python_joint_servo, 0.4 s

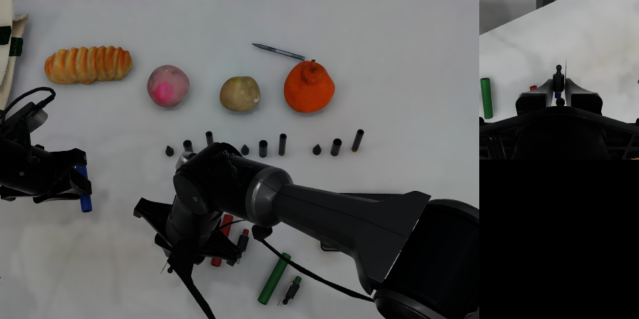R joints 53 129 -91 19 49 68, 221 108 96, -9 26 -96, 42 89 20, 16. L joints 10 111 -53 -42 41 32, 321 266 87, 11 -45 -89, -18 87 -46, 14. Camera -1 6 841, 44 2 -90, 0 -100 -3
right.servo_j([0.920, 2.258, -1.591, 0.328, 0.849, 1.185])
right.gripper.move(0.016)
left.servo_j([0.179, 1.943, -0.928, -0.729, 0.716, 0.550])
left.gripper.move(0.014)

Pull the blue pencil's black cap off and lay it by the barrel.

right.servo_j([1.034, 2.406, -1.674, 0.239, 0.914, 1.456])
right.gripper.move(0.000)
left.servo_j([0.192, 1.935, -0.929, -0.689, 0.704, 0.513])
left.gripper.move(0.000)
